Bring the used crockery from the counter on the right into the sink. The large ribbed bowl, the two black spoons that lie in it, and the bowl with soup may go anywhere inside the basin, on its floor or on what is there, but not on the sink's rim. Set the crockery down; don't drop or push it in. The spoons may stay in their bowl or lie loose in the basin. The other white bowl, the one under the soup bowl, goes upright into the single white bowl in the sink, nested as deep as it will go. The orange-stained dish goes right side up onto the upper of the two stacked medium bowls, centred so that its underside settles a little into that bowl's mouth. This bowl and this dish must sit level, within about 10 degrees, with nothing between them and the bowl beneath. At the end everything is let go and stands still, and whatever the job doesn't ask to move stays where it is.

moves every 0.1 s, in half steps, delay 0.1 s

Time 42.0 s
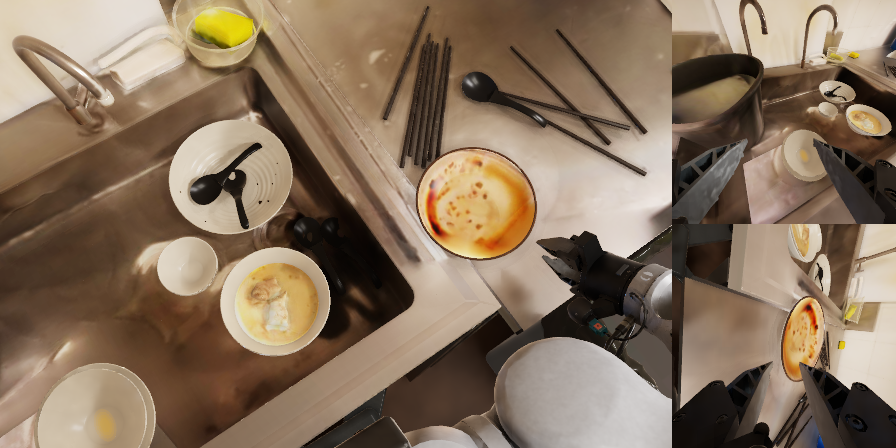C572 R572724316448564556456423547030e610622231 L389697234487560579599500516079e457654134

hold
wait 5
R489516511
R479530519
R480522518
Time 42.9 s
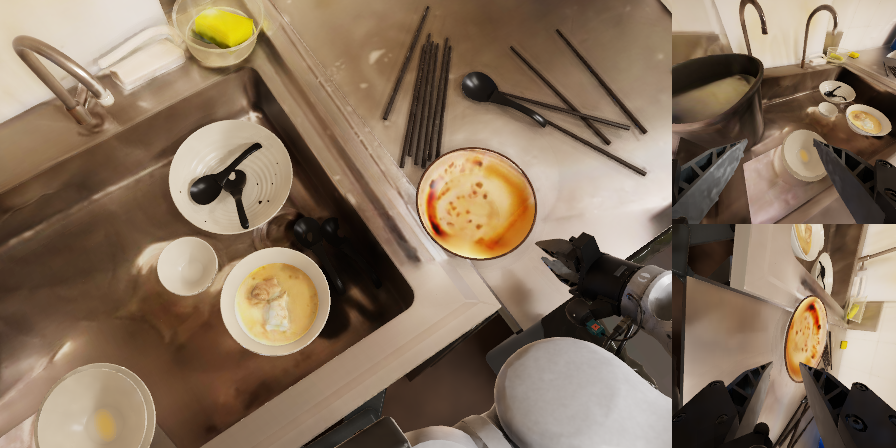C572 R572726317448565556456424547030e611623232 L389697234487560579599500516079e457654134

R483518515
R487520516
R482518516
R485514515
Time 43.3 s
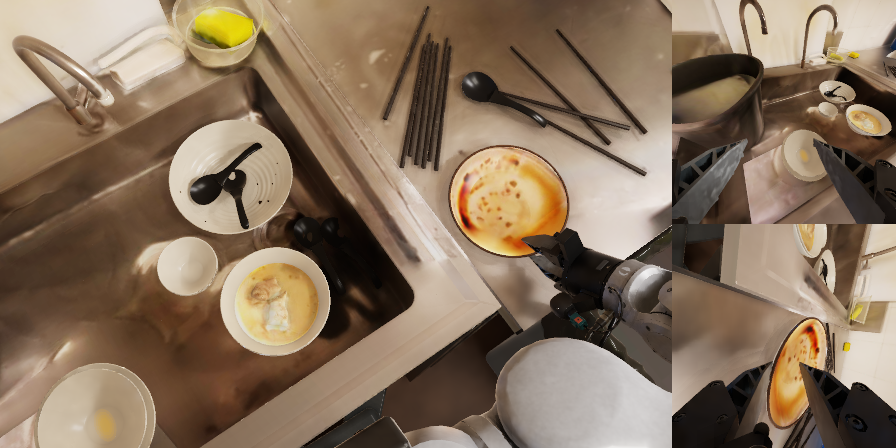C572 R569731320448565556456424547030e614627237 L389697234487560579599500516079e457654134

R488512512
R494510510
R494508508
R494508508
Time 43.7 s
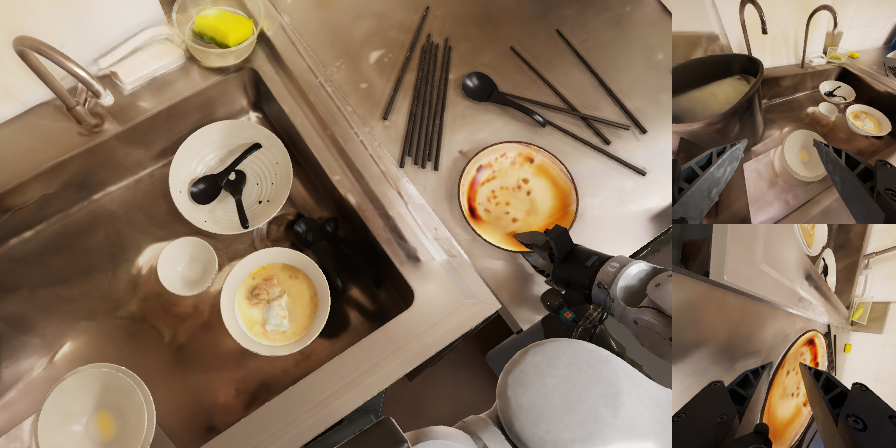C572 R566733321448565556456424547030e616630240 L389697234487560579599500516079e457654134

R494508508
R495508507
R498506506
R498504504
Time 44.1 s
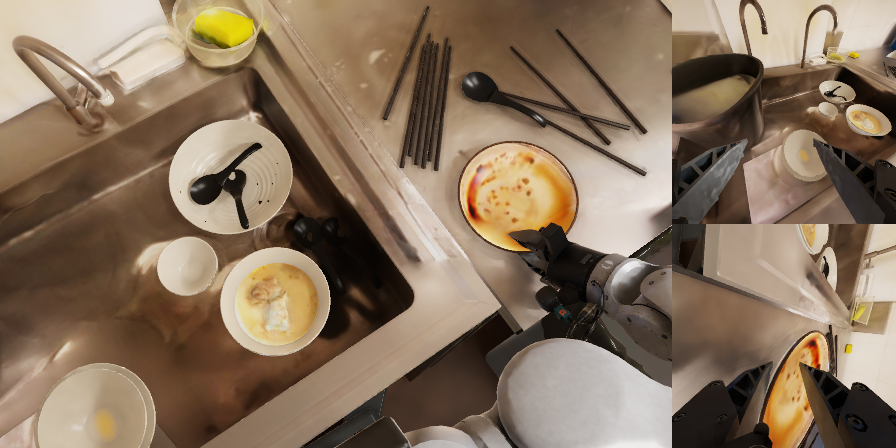C572 R565734322448564556456424547030e617631241 L389697234487560579599500516079e457654134

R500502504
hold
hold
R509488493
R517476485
